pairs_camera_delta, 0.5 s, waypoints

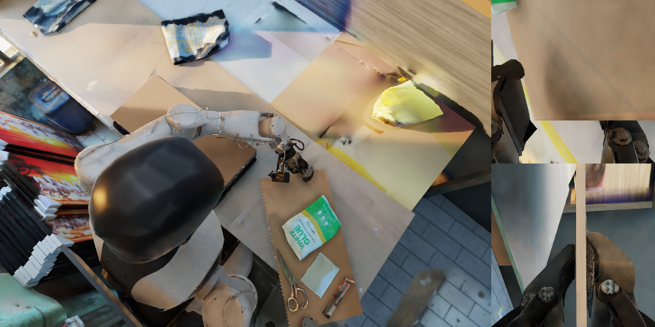R 225 545 1013, 50 -82 28, 10 -26 -96, 3. L 229 52 1148, 56 74 37, -58 4 81, 48. Camera 1198, 0 -27 -96

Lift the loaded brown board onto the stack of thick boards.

R: position x=-18 y=-44 z=-35 rotation rx=+2.8 ry=+4.0 rz=-3.8 grip=-3 | L: position x=-39 y=-42 z=-61 rotation rx=-0.2 ry=+0.3 rz=-1.9 grip=-1
